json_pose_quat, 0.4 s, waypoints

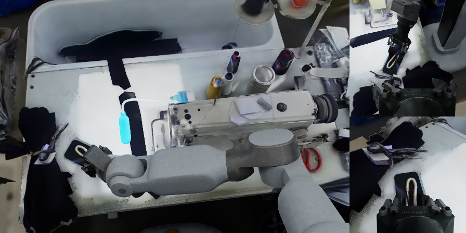R 385 240 22, 43 47 -77, 74 -67 0, 44. L 330 373 216, -7 -41 -91, -98 18 0, 89. Camera 90 -1 1075, 35 -4 -94, -11 -99 0
{"right": {"position": [0.385, 0.240, 0.022], "rotation": [0.138, -0.859, -0.382, -0.311], "gripper": 0.044}, "left": {"position": [0.330, 0.373, 0.216], "rotation": [0.164, 0.625, -0.751, 0.140], "gripper": 0.089}}

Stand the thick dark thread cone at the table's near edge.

{"right": {"position": [0.361, 0.213, 0.053], "rotation": [0.131, -0.866, -0.377, -0.301]}, "left": {"position": [0.331, 0.373, 0.216]}}
